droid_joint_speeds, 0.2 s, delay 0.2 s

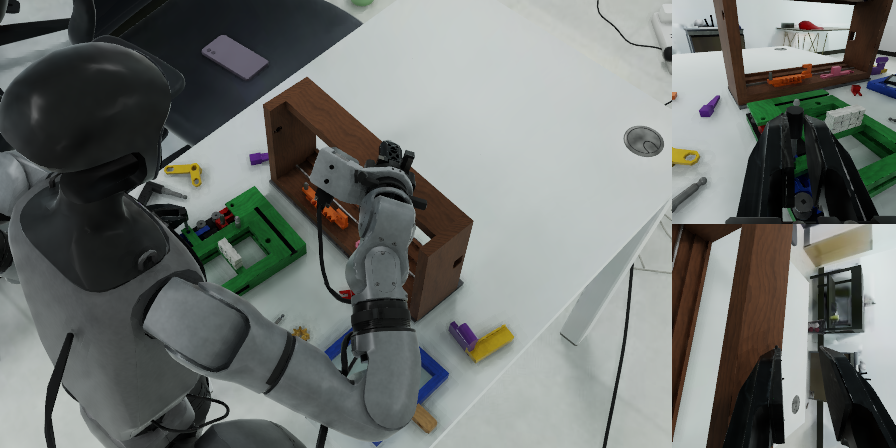R joints -37 -55 23 -27 -13 18 38, 348 -69 214, 68 59 -43, 50 6 87, 24. L joints 30 39 -21 9 -27 -60 -19, 152 140 71, 84 -54 2, -54 -84 1, 10. Camera -168 -475 1054, 40 38 -84, 69 -72 0

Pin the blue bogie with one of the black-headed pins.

[0.00, 0.00, 0.00, 0.00, 0.00, 0.00, 0.00, 0.70, -0.01, 0.01, 0.00, 0.01, -0.01, 0.01, 0.00, 1.00]
